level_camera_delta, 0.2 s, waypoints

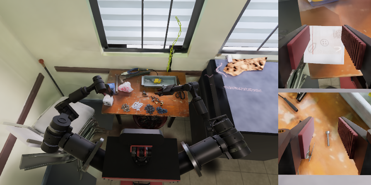R 151 1219 749, -52 77 37, 59 1 81, 35. L -287 1168 689, 0 97 23, 99 4 -16, 46. Camera 1271, -1 85 52, 100 1 0

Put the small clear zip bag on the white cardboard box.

R499506502500500499485 L497508499500500501498
